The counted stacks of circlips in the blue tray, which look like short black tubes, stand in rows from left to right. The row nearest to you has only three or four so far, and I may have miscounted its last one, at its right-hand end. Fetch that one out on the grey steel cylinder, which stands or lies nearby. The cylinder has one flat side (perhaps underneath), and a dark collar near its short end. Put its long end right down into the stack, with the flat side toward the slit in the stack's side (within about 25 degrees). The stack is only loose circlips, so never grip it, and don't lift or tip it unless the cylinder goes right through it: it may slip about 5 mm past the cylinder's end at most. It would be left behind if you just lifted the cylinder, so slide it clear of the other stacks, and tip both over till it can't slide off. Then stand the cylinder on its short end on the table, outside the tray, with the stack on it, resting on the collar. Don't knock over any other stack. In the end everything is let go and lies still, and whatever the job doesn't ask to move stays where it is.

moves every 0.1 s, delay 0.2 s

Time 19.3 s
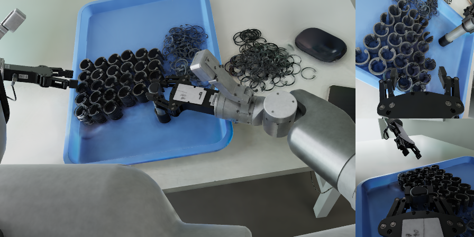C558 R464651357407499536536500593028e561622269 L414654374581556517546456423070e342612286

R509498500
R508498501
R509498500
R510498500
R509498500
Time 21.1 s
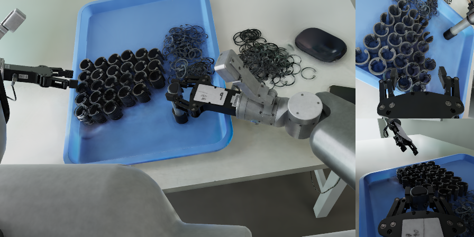C558 R473651356407500536536499593028e565618266 L414654374581556517546456423070e342612286

R495499501500500496490
R491499501500500492490
R486500501499500486490
R483501502498500483490
R481501501498499482490
R481502500498499481490
R481504499499499481490
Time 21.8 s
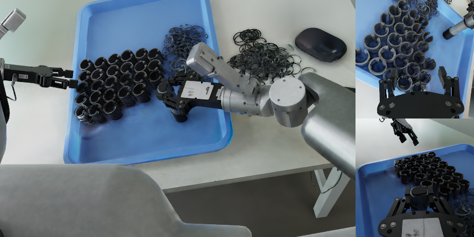C558 R467651357409520537536493593028e567615268 L414654374581556517546456423070e342612286

R481505498499499482490
R480507498499499482490
R480508498500499481490 Le497495502
R481509498500499481490 Le497494502
R481510498499499482490e480505527
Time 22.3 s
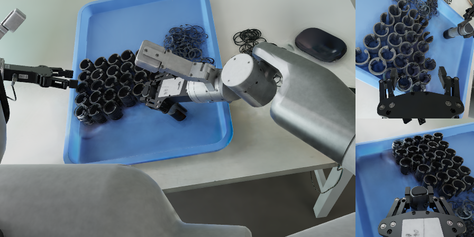C558 R458654358422551536532483593028e565613277 L414654374581556517546455423070e342612287

R482510498499499482490e477505528
R482510497499498483490
R483511496499498483490
R485512498500498482490
R486512498500498482490
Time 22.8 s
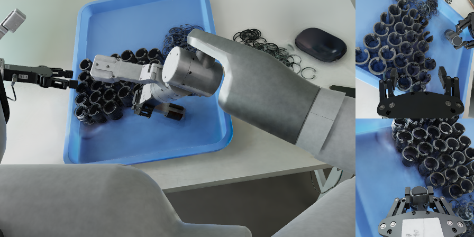C558 R452661358445575536525474593028e554614292 L414654374581556517546456423070e342611287

R487512499500498482490
R488513499500498482490
R489513500500499482490
R491514500500499482490
R499516504501499478490e449429543
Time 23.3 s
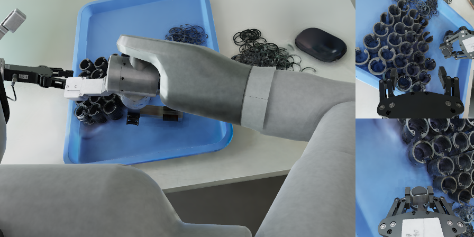C558 R447669357472590534515469594028e539608307 L414654374581556517546456423070e342611287

R512503506502498481490e467441527
R523488508503498488490e491455512
R529478509503497489490
R530477504501495487490
R520482503501496490490 Le498495502
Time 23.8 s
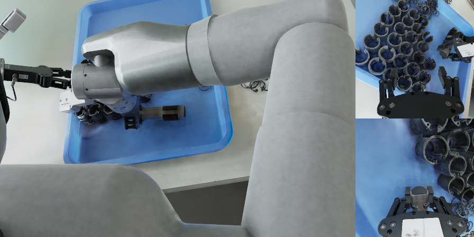C558 R451672357495594533506467594028e526583320 L414654374581556517546456423070e341610287

R516482504502491493490 Le498495502
R518482500500485493490e493441494
R518480503500483493490e491439491
R516481505501482493490
R511484502501482492490
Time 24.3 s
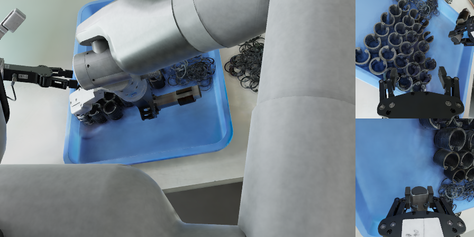C558 R461664357503595532485468594028e524561320 L414654374581556517546456423070e341609287

R508486500500483491490
R503488500501484491490
R502490500502485490490e490489497
R499492498502484489490e491495499
R495493497502485490490
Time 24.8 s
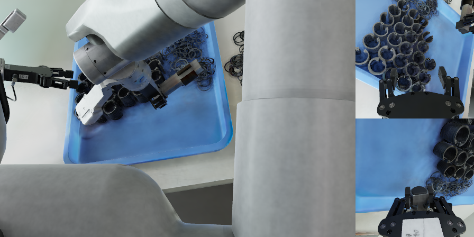C558 R465657358507593535452472583028e518544315 L414654374581556517546456423070e341609287

R492493497503484491490
R493493499505484490490e488496499
R493495498505484490490e491501501
R488498494504485492490
R488499494505485492490
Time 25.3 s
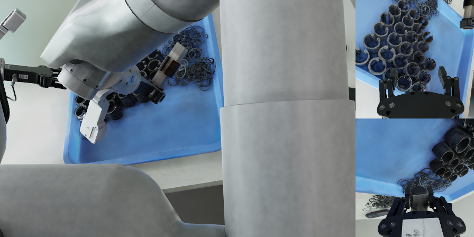C558 R463653359513589545426478564028e511542315 L414654374581556517546456423070e341609287

R489497497507484492490e489501501
R489497498508484493490e495505503 L500500500500501500484
R488501494507485495490 L500500500500501500484
R488501494507484495490 L501501500500500500490
R489500497508484495490e495504502
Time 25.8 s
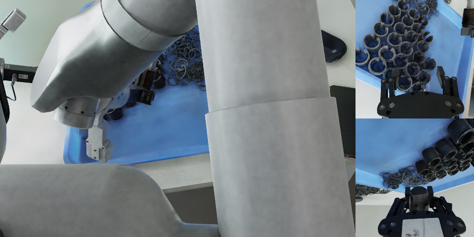C558 R457652358509580559409483538028e506542315 L414654374581556516546456423060e341609287

R489499499509484496490e500508504 L508492497498502496500
R491503494507485497490 L514484496497504493500
R493502495507486498490 L518478497497505491500
R493501497507487498490e502506503 L522474496496505490500
R496500498505490498490e507508504 L520477497496504491500e504497511
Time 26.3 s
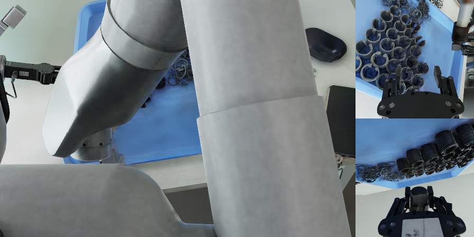C558 R450652357495570571402485508028e503544315 L418650372586550512540451423055e342610289

R498504496502492499490 L518479497497504492500e503496511
R498502498503491499490 L514482497497504494500
R498501498503492499490e512507504 L514484498497504494500
R499500499502494500490e516509505 L512487498498503495500
R500503497500496501490 L509490499498502496500
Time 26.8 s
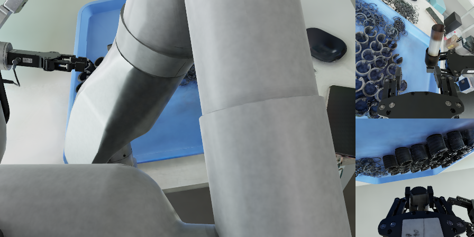C558 R447651357482563575402487487028e504546316 L428638370593537502525441423055e344609294

R499502498500496500490 L507492499499502497500
R499501498501496499490e513509503 L506493499499501497500e499494504
R499500499501497500490e517512504 L505494499499501497500e498493504
R500502497499498501490 L503497499499501499500
R499501498500497500490 L504495499499501498500
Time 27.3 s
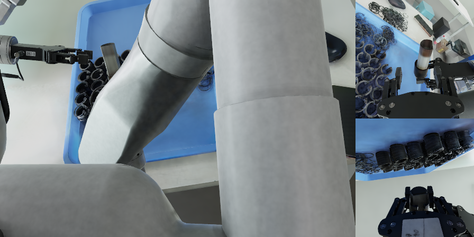C558 R446651357475561575403487478028e510550318 L432633370595530498518437424055e346609296

R499500498501497500490e514510502 L505494499499502498500
Re518514503 L504496500
R501502498
R499501498 Le498495501
Le497495501
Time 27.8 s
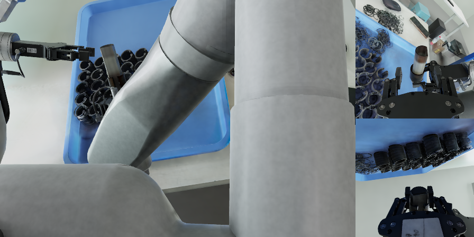C558 R445652356472560575404487475028e516554319 L434631369596527496515436425055e346609298

L498501500
hold
hold
hold
hold
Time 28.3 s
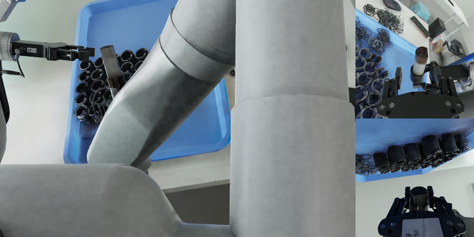C558 R445652356472560575404487475028e516554319 L434631369596528495515436425055e346608298

hold
hold
L510502498503500501500
L518504496506500503500
L514502495504501501500
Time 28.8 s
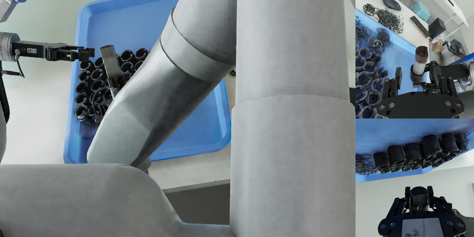C558 R445652356472560575404487475028e516554319 L434631369596528496516437424055e346608298

L512502496502501501500
L512504497503500502500
L513503495503501501500
L509502497
L508502498501500501500
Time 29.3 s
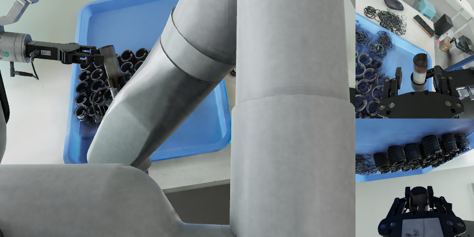C558 R445652356472560575404487475028e516554319 L441633368595532498517443420055e347609298

L508503498
L508503498501501500500
L507503498
L506503499
L504501499500500501460
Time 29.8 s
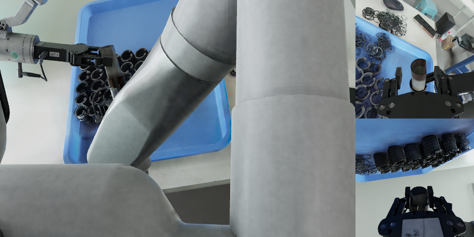C558 R445652356472560575404487475028e516554319 L445634367594533498518445418055e348610298

L502501499500500501460
L500500499500500500460
L500500500500500500477
L500500500500500500478
L500500499500500500478
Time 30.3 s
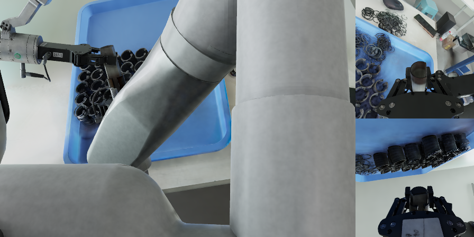C558 R445652356472560575404487475028e516554319 L446634367594533498518445418023e348611298

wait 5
R500500500500500500520
R500500500500500500520
R500500500500500500517
R500500500500500500505
hold
hold
